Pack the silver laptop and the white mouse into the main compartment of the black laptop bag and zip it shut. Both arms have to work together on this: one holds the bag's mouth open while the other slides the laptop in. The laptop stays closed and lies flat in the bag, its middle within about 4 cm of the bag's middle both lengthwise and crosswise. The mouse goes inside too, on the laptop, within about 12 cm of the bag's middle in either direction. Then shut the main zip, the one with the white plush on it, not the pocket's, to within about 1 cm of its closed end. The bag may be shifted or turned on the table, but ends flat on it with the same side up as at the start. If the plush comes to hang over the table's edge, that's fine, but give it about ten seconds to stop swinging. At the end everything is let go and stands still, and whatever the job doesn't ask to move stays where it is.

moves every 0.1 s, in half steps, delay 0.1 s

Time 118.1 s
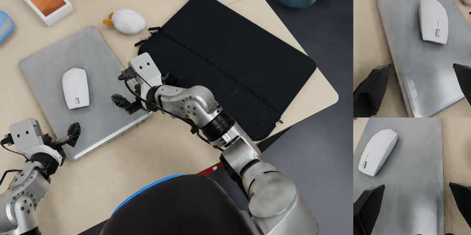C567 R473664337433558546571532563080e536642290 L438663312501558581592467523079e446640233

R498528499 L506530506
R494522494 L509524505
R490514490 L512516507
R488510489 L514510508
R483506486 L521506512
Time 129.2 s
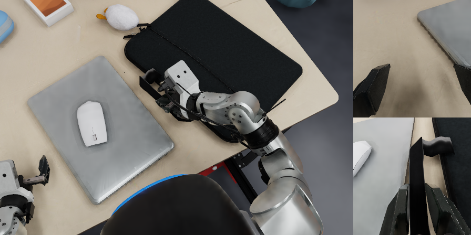C567 R490661331432560543568528568019e552643286 L420663294479548585597503522080e446638213

R461516501498508492490
R467518502498508492490
R466516504500508491490
R459512505499508493490
R475512500501504494490
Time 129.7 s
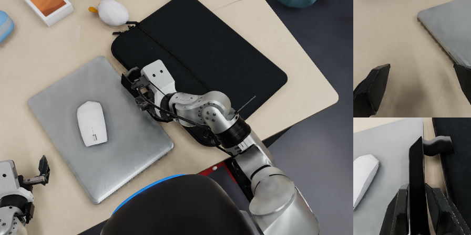C567 R479661332436561546572528563019e542644288 L419663294479548585597503522080e446638213

R479512500501504494490
R479510500501504494490
R477508501500504496490
R480508498
R481508497
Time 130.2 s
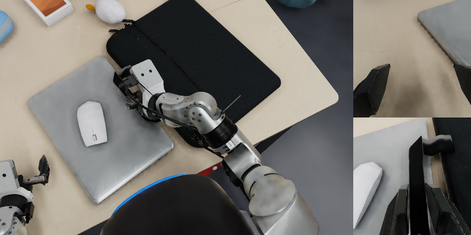C567 R475662333438562548575529560019e536644288 L419662294479548585597503522080e446638213

R481506497501500494490
R480506496501502494490
R482506495
R489508496
R494506494
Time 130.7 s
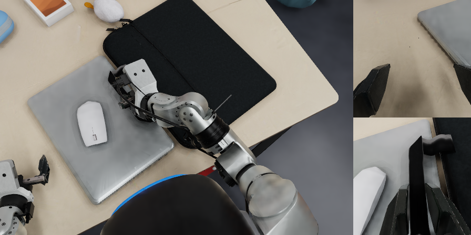C567 R472662333439562549576528558019e533644288 L419662294479548585597503522080e446638213

R496506495
R497506494
R497506494
R497506494
R497504494
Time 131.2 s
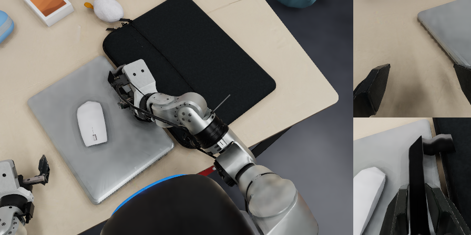C567 R472662333440562550576527559019e533643288 L419662294479548585597503522080e446638213

R496504495
R497502496
hold
hold
hold
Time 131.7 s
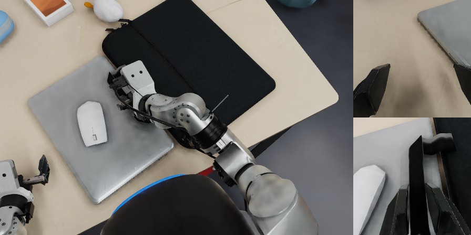C567 R471663333440563549576526559019e533643288 L419662294479548585597503522080e446638213

R495500497 L501520503504500502500
R489500494 L501540503506500501500
R488500493 L504546502506500501500
R489498496 L506542501
R494498499 L510532503
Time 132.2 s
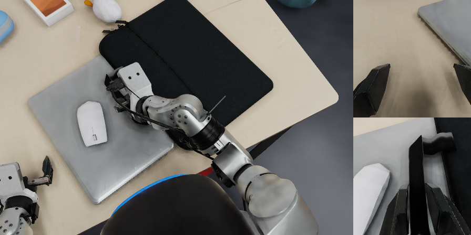C567 R470663331440563549576526560019e532644287 L419668295478544587597503523080e448640214

L513526505
L516516509
L517508511
L517504511
L518504512
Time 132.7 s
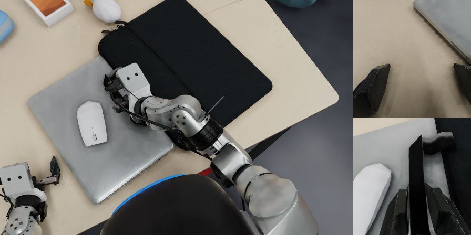C567 R469663331440564549576526560019e531644287 L422672296478545587597503523080e450642215

L524502515
L525502516
R497496501497500505490 L527502513
R496494500495498509490 L528502511
R493490496494496511490 L536502513
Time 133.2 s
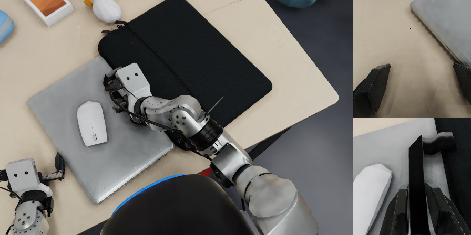C567 R469663331439563548576527559019e531643287 L423672298475545586597505525079e451643217

R492488493491494511490 L544502515502504496500
R489488491491494513490 L550502521503506495500
R486486488489494512490 L557502525502510492500
R481486485489494512490 L564502529502514492500
R478484478489492512490 L570502530503516490500
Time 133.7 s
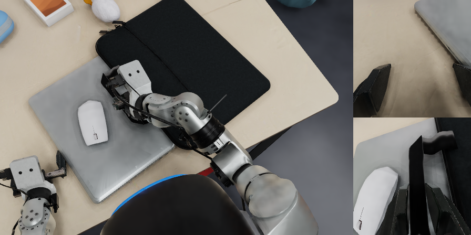C567 R468661331435561546574535558019e531643288 L424671299470544584595509530078e452644218

R473482474488488514490 L576502533503518490500
R469478469486486517490 L577502534502518488500
R466474466484484521490 L584502537502522488500
R462470461482482524490 L588502539503524486500
R466464463482482524490 L583502539504522489500
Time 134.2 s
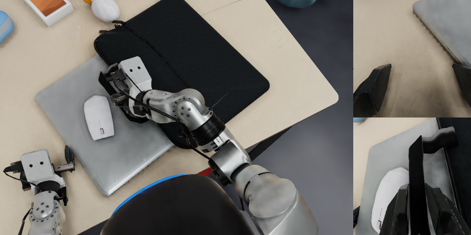C567 R467658331431560542571543556019e530643288 L429671302470545584595510528077e453645220

R465460465482482524490 L585502540503522486500
R466456463482482524490 L596502546504528484500
R467454461482482524490 L606502552505534482500
R476460469486484522490 L603500553504532484500
R486466481488488518490 L581496544502522492500
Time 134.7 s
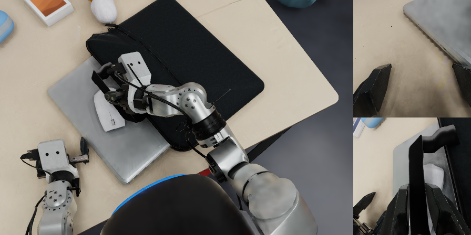C567 R465652329424555534564556553019e529642289 L439672309480545587598507519078e454646225

R491470484489490517490 L574492541501520494500
R491474484490490515490 L576490540502520492500
R489476483493490512490 L572488535503518490500
R487480482494488511490 L568486531506518489500
R486480481496488511490 L562484528506516489500
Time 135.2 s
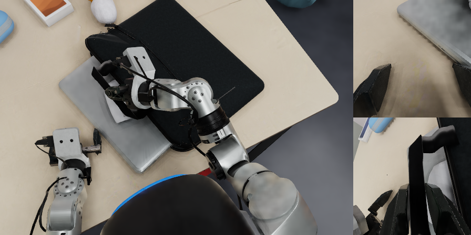C567 R466650330422553532562561550019e529641290 L445671314483547587599508514078e455646230

R486482481496488511490 L560484528508516490500
R486482481497488510490 L561482529508516490500
R486482481497488510490 L560480528507516492500
R485482478496488511490 L560480528507516492500
R483482477496488511490 L555482524507516492500
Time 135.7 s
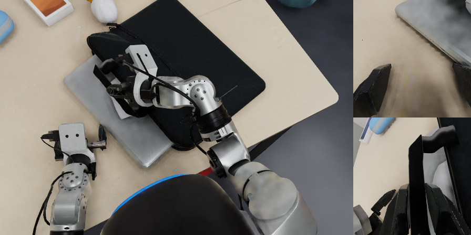C567 R467649331421553532561562549019e530641290 L447670317485546587599509513078e455646232

R483482477497488510490 L552488517505514491500
R483484477497488510490 L548492513505512491500
R481484476497488510490 L545490513505512491500
R481484476498488508490 L545490513505512491500
R481484476498488508490 L545490513505512491500
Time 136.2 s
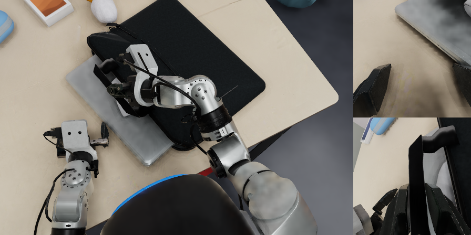C567 R467649331421552532561562549019e530641290 L448670318486546588599508512078e455646233

R481484476497488510490 L545490513505512491500
R481486476497488510490 L545490513505514491500
R481484476497488510490 L543490513505514491500
R481486476497488510490 L543490513505514491500
R481486476498488508490 L555488528508518490500
R480484475501488507490 L565488543510524490500
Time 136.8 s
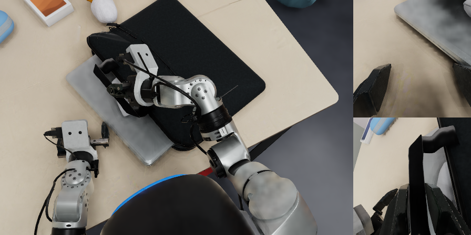C567 R467649331421552531561563549019e530641290 L449670318487546588599508511078e456646234

R481484476502488505490 L573488554513528489500
R480482478503486506490 L575484555515530490500
R486472481504488505490 L572480556515528490500
R488462484506488506490 L572478556515526490500
R491454488506490506490 L572476556516526491500
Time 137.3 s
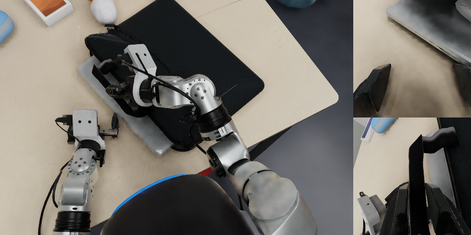C567 R467648330421553531561560552019e529640291 L456671327500544590600504498078e457644241

R491450488505490507490 L572474556516524491500
R488448484503488506490 L577472554516526491500
R483446477503482511490 L580474553514524492500
R475452470501480514490 L570472539513522493500
R479458479502486513490 L563470535513516493500
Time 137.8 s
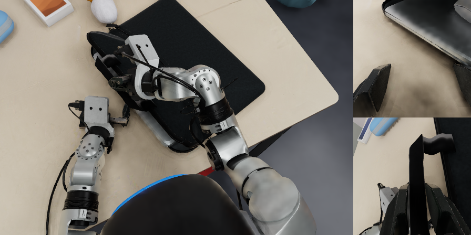C567 R469643332424555533564556553018e529638293 L464672336510540591599501489078e460642249

R478460481502486513490 L559470535512512495500
R478460478505486512490 L562472537510510494500
R475462475504484514490 L557474525507510495500
R472460473503482515490e502492508 L556478522507512495500
R469458469502482517490e502490508 L557478520506512497500
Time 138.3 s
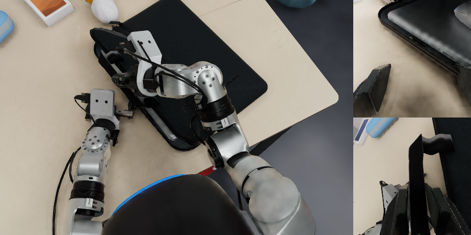C567 R471642334426557536567553552019e529637294 L466670339510538592599501489078e462640253

R467460468502480517490 L560478524506512497500
R466460470502482517490 L559480521506512497500
R469458474502484517490 L557480520506512497500
R471458475502484517490 L554480518507512495500
R471460477502486517490 L551480515505512496500
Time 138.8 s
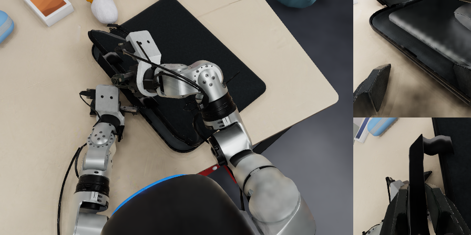C567 R471642333426557535566553554018e530636295 L468670342509538592599501489078e464639255

R471460477502486517490 L551480512505512496500
R471460477502486517490 L550480509505512496500
R471462477502486517490 L550480509505512496500
R471462477502486517490 L550480509505512496500
R472462476502486517490 L550480509506512494500
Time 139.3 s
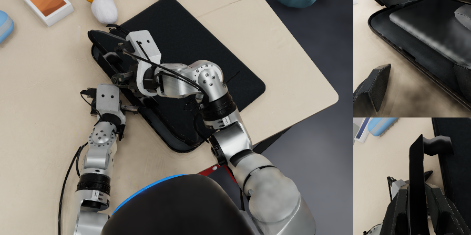C567 R471642333425557535566553554018e530636295 L468670342509538592599501490078e464639255

R471462477502486517490 L550480509506512494500
R471462477502486517490 L550480509506512494500
R475466479498490520490 L523480495505512496500
R481472485496494520490 L497480480505512496500
R485476490496498520490 L479480472506512497500
R497486501496502516490 L465482469505508496500
R505498507497504510490 L455482466505506496500
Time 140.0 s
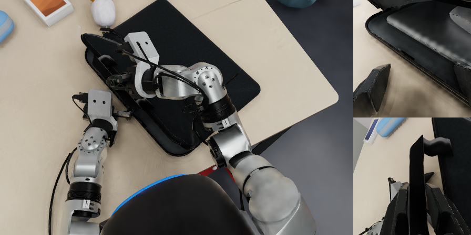C567 R468640331421552532560559554018e530637294 L463669337513537592599502485079e459641250

R509504509499504506490 L458480468504506493500
R518512492501498503490 L463468468504504493500
R530518475502492501490 L465456465503504495500
R536524460502486501490 L464448462503504495500
R542520452502480501490 L478444453500506496500
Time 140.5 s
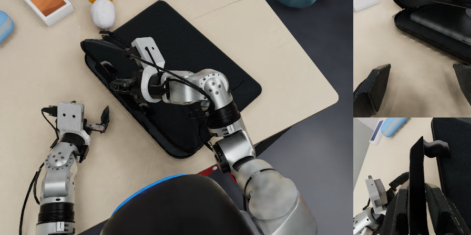C567 R471642328417548529555563555018e534640291 L449664327514537592599502485079e450640240

R547518448503476499490 L489444446498506495500
R549516445503474499490 L496444441496508495500
R533512461501480498490 L504458463497506496500
R540510469501480498490e559494501 L508456461493508496500
R552510472501478498490e573486504 L509454450488508498500
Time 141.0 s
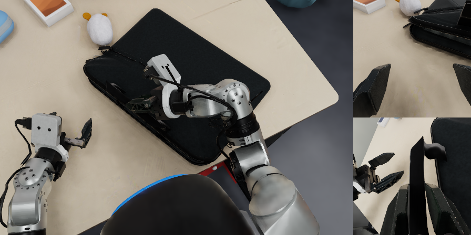C567 R480644319413547517546562564018e543643289 L446655316517541590598501481079e443636230

R563514464499474497490 L504448436485510498500
R543512471496480498490 L511460456490508497500
R554510473496476498490 L512454475490510497500e487478499
R570510472497472496490e566472496 L513444484487512499500
R573514476499476493490e575464493 L505446487486510501500
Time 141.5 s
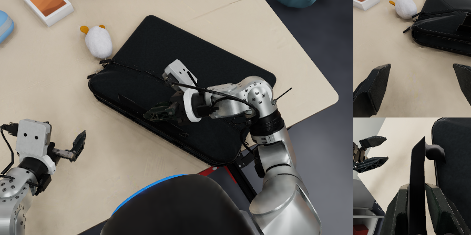C567 R491645312411545499531563571018e555639289 L446645308522550584597501474079e438629227

R574514477500474491490 L511448492484512500500
R575512475498472495490 L517444498484514500500
R572510481499476493490 L515452502485512498500
R574510486499476493490e562436486 L523462504480512498500
R578506491499474493490e555430487 L530454512479514500500
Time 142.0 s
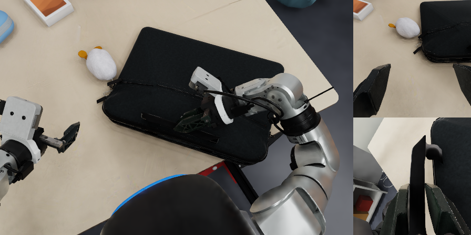C567 R505646306414547479516563576018e569630287 L448631308527558576594502465079e434619235

R573506492499476493490 L530458512481514501500
R572504498500476496490 L519486503485508498500
R581500502500474496490 L510504499490502497500
R582500504501476494490 L506502501
R565492515511486492490 L505496503
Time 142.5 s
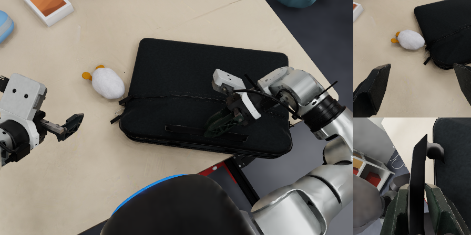C567 R520645303422546458497565576018e577618285 L452626309531565570591500459079e434611242

R548484524520496493490 L505496503e497486496
R531488535532506495490e517460486 L505498503e496486495
R519498545541514495490e517468482 L508496502
R509524546547514498490 L508496502
R504546546550510500490 L502496501
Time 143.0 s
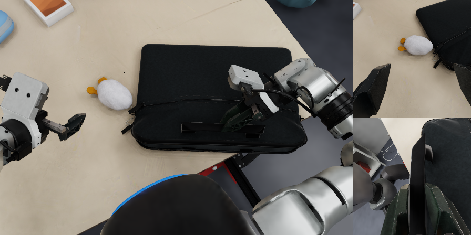C567 R526645307423555467498549587017e579614282 L453626310531565569591500459079e434610242

R505556549554506498490 L500496500
R506556547555504496490 L499496502
R507538536541504495490
R509522525527504497490
R510506519515504497520 Le497490494
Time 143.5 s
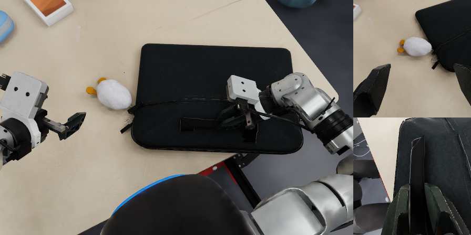C567 R525656312422561485499522597017e580620279 L453625310532564570591500459079e434610241

R509502516509504496520 Le497490494
R511502513506504494515
R513504514504506493500
R513504514504506493500
R513504514504506493500
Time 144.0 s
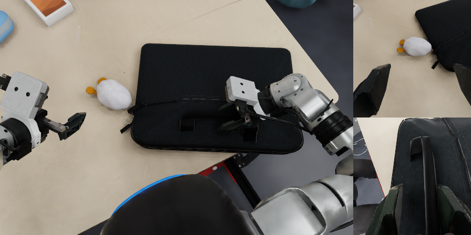C567 R525656313422561486498520598035e580620279 L453625310532565570591500459079e434609241

R512502511503506495500
R510502510502506496500
R507502508
R506482501505500498500
R503460495512498500500
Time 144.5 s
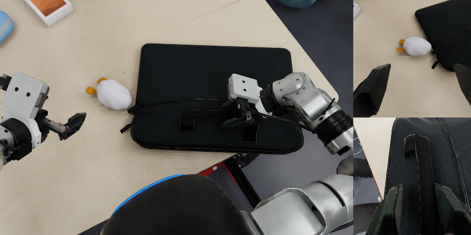C567 R527656315423563490502518598035e581619278 L453626310532565569591499459079e433609241

R495450493515498502540
R485448494515500506540
R472464501513504505530
R461476504511506504511
R441488508510510503500
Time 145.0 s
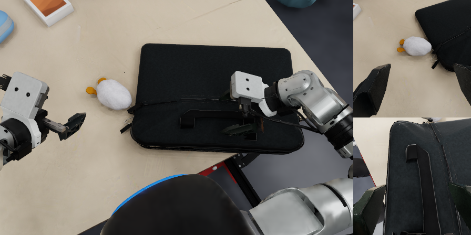C567 R525649316424565501506506600079e582616278 L453625310532565569591499459079e433609241

R427496508505512503500
R418504507502514501500
R419512506497514501500
R423518503496514500500
R424522501494512499500
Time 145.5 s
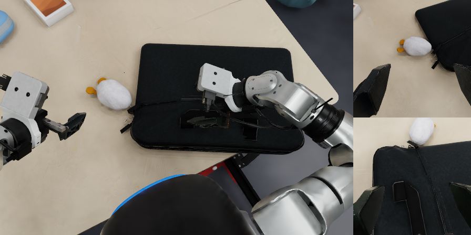C567 R507647321424563515519499598079e575620286 L453625310532565569591500459079e433608241

R423520503493512496500 Le498490495
R423520508495512497500 Le498490495
R448520503493510496500
R447518505495510497500
R435510510496510498500
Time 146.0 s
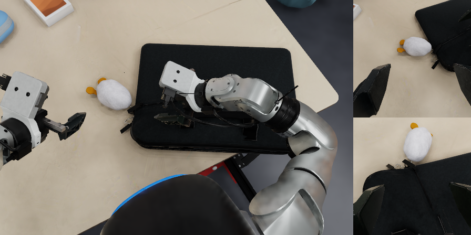C567 R493650324427565523530500596079e561627295 L453625310532565570591500459079e433607240

R421508511497510501500
R442510509498508499500
R450508509498508499500
R453502511500506500500
R454500509502506501500
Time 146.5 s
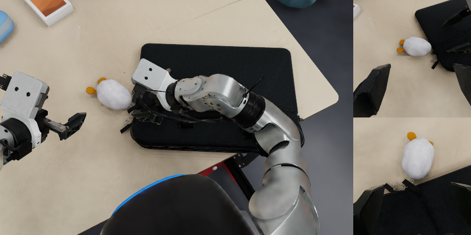C567 R480653327429565527537502593079e549631298 L453625310532565569591500459079e433607240

R462500507
R466496504502502501500
R469492503
R470490501503500504500
R470492500
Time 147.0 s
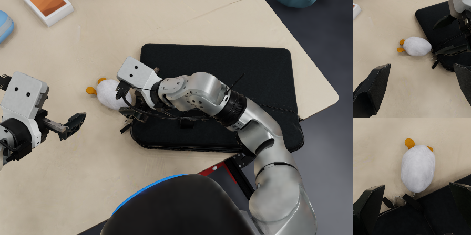C567 R475655329432567530542502591079e542632299 L453625310532565569591500459079e433607240

R469490499504500505500
R470486500
R474486497
R480484496503496504500
R481484494503496504500
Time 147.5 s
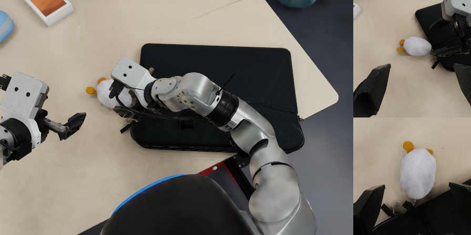C567 R472655330433567532544502590079e539632299 L453625310532565569591500459079e433607240

R483484493503494504500
R484484491503494504500
R483484493503494506500
R486488492503496504500
R489492494
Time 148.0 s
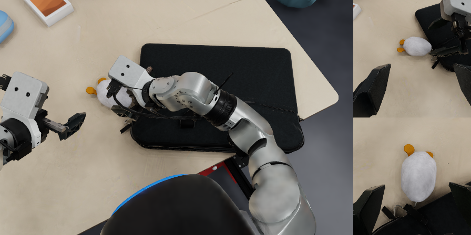C567 R471654330432566532543501590079e538632299 L453625310532565569591500459079e433607240

R496496498
hold
hold
R487514516500514500500
R473528533500530500500
R469538540500530500500
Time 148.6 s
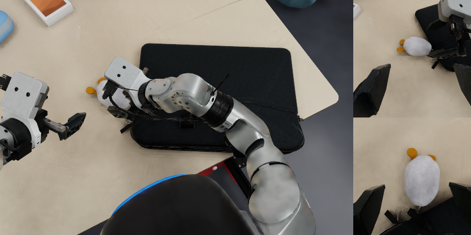C567 R467656330433565535548502588079e535632298 L453625310532565569591500459079e433607240

R479540543503524499500
R482542536503512499500
R481544526
R484544521
R485546515
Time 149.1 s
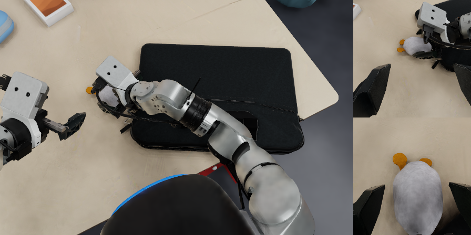C567 R462665337437565542557502582079e528633297 L453625310532565569591500459079e433607240

R491532509
R494518506
R496506503503500499461
R497502501503500499461
R497500501503500499475
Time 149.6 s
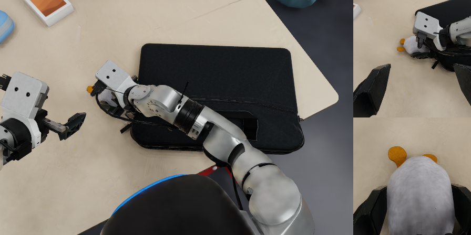C567 R461669338437565542557502582056e526633296 L453625310532565569591500459079e433607240

R497498501503498499484
R497498501503498499484
R500500500500500500484
R494498483501492503490 L525502516
R487494465503486506490 L551504533
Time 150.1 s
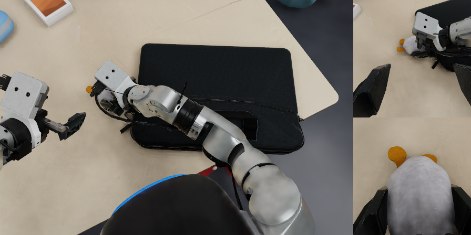C567 R461669338437565543557501582056e527634295 L453625311531564570591500459079e434608242

R486494463503484506490 L550504530
R486494460502484508490 L545504530497500501500
R486496456502482508490 L551508535
R482494449502478508490 L566512541
R486494463503484506490 L543514526e521496532
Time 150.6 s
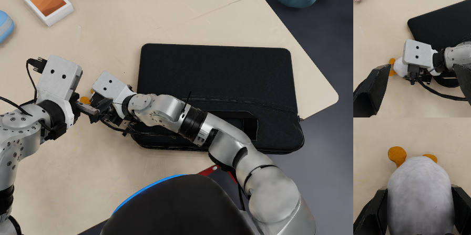C567 R458668329428560535545501589056e530637294 L467627320532564569591500458079e439610253

R489496462503484506490 L543516526495498502500e522492530
R490498456502482508490 L553520532
R490496449501480510490 L573524538
R490494444501480510490 L565526536495498502500
R491494442503480511490 L565528536494498503500
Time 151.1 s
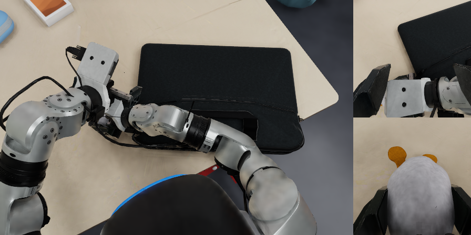C567 R455666320421555527533501594056e533639292 L480631327532567567591499458079e448610262

R493494450504484509490 L552526531495500504500
R498496451502486508490 L548534529494498506500
R500496450501486510490 L552540526492498507500
R503496458501488510490 L550536521492500507500
R504496459501490510490 L540540515490498510500
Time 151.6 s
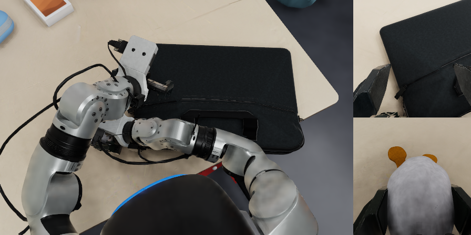C567 R455665310415548520523500597056e536642290 L494638332531572563591497458079e459611269

R509496459500490509490 L545548509485498510500
R509498459501492507490 L550550505484500509500
R511496460500492509490 L541556500483498511500
R515496456500494509490 L538564493482500513500
R513498459500494509490 L534558492484500512500
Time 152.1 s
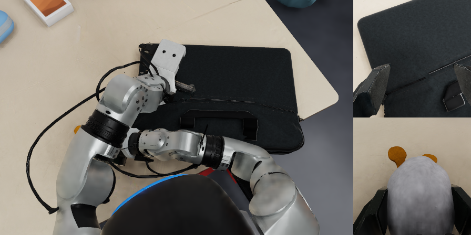C567 R457664303411543517518500598056e541644287 L505649333527581553591497459079e471610273

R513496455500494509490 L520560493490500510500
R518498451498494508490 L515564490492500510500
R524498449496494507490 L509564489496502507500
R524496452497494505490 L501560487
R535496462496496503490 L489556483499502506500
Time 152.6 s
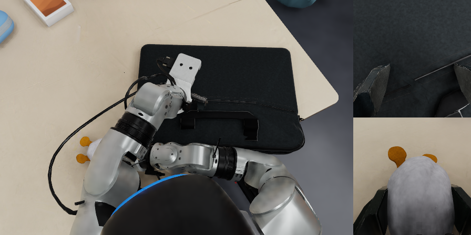C567 R462664296409539516517499599056e548646283 L510659333527582551591495460079e478613273

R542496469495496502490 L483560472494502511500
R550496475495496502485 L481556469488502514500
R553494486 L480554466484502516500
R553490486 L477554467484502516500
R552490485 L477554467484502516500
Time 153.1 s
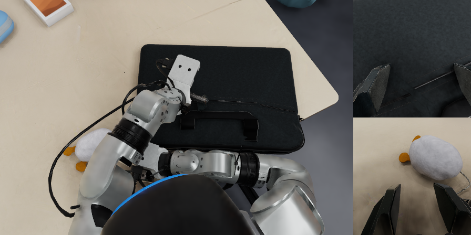C567 R473663293409539514515498599040e557645281 L511659334529578555591495459079e476616272

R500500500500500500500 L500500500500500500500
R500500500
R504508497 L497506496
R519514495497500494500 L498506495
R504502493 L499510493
